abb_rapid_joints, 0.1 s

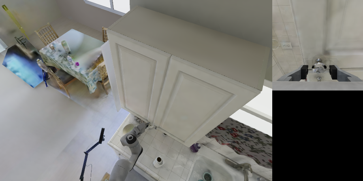R joints -31 -2 41 -116 -121 138 86, 667 66 518, 91 -41 1, -2 -2 100, 45. Camera 193 -95 1843, 48 28 -83, 51 -86 0
MoveAbsJ [-30.5,-1.7,41.4,-116.4,-120.6,137.8,86.4], vmax, fine, tool0;
g_MoveTo 45.3;

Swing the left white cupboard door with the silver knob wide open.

MoveAbsJ [-30.7,-0.3,41.2,-115.1,-120.7,138.1,84.0], vmax, fine, tool0;
g_MoveTo 46.3;
